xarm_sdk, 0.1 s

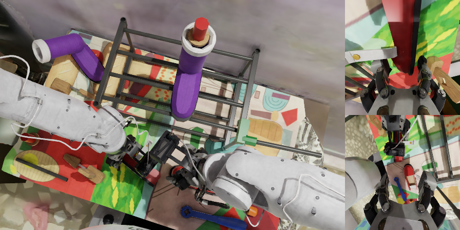R 258 -8 207, -2 50 -87, 94 -29 -18, 84. L 243 158 41, -17 -16 -97, -93 35 11, 73. Camera 221 -5 960, 21 7 -98, 30 -95 0
right.set_servo_cartesian([258.3, -8.2, 207.2, -168.1, -27.6, 67.5])
right.set_gripper_position(591)
left.set_servo_cartesian([242.6, 157.6, 40.6, 173.6, -12.1, -109.3])
left.set_gripper_position(514)

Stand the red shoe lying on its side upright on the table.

right.set_servo_cartesian([258.2, -8.2, 207.2, -168.1, -27.6, 67.6])
right.set_gripper_position(594)
left.set_servo_cartesian([241.8, 157.4, 34.6, 173.6, -12.1, -109.3])
left.set_gripper_position(508)
